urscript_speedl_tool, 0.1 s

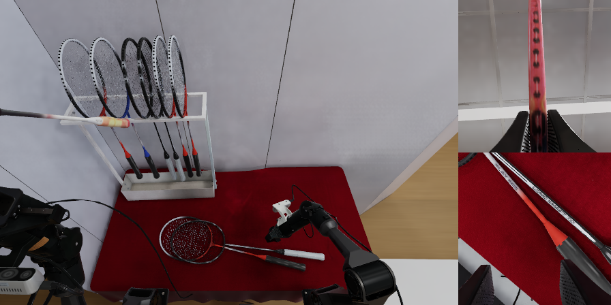R 149 945 328, -49 87 -7, 75 46 48, 40. L -308 225 133, 6 -100 -4, 100 6 -2, 10. Camera 1124, -1 78 62, 100 2 0

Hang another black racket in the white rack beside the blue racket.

speedl(in_tool([-0.135, 0.108, 0.063, -0.48, -0.46, -1.18]), a=5) # right
rq_move(154) # right
speedl(in_tool([-0.004, 0.003, -0.002, 0.00, 0.00, 0.00]), a=5) # left
rq_move(255) # left
